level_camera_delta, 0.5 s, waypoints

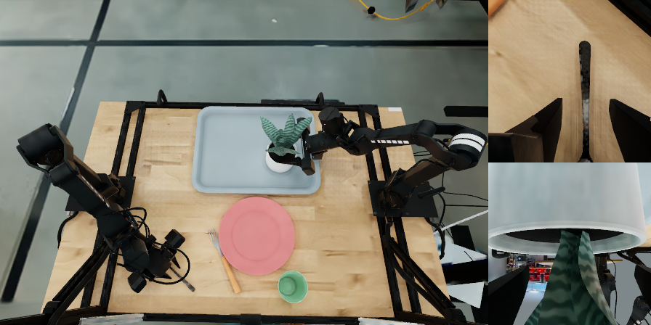R 137 820 406, -87 49 -1, 1 -1 -100, 77. L -211 888 34, 51 75 -42, -63 0 -77, 33. Camera 925, 0 91 40, 100 0 0

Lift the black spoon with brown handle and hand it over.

R500500499500500500502 L500530500500501500499
